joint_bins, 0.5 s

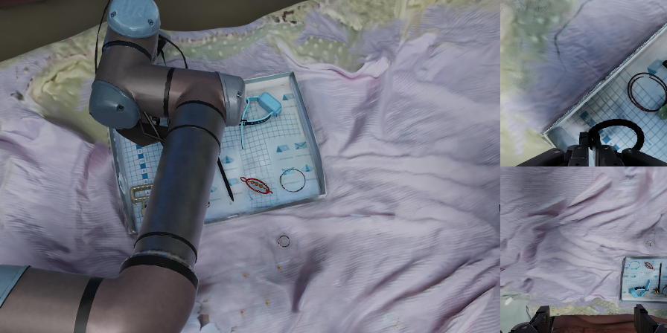R joints 45 -127 111 -94 -69 -40, 375 -333 456, 48 2 -88, 0 100 2, 88. L joints 70 -42 62 -105 -82 203, 774 179 95, -3 17 -98, -68 -73 -10, 8. Camera 126 94 1396, 36 -8 -93, -21 -98 0

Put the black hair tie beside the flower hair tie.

128 128 128 128 128 128 255 127 138 120 138 133 148 0
